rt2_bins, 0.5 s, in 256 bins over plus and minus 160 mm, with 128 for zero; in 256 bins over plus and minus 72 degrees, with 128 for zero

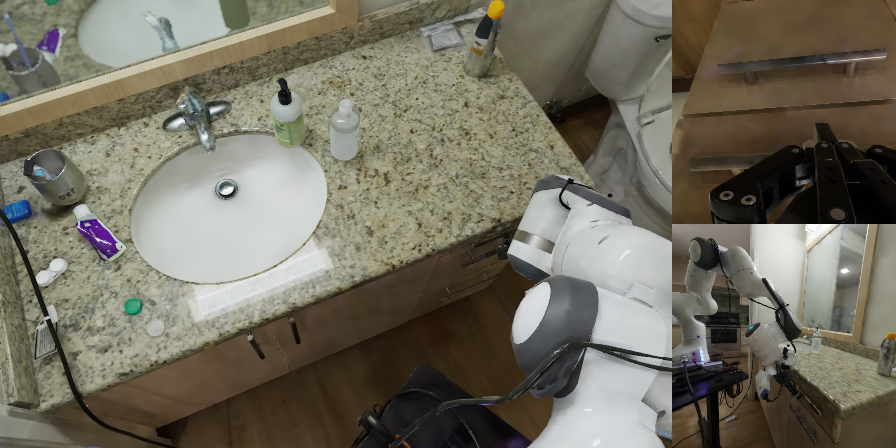R 184 -618 -93, 46 -33 -83, 58 81 0, 0. Camera 195 -18 979, 26 -33 -91, -78 -62 0

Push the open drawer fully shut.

0 128 128 128 128 128 128 254
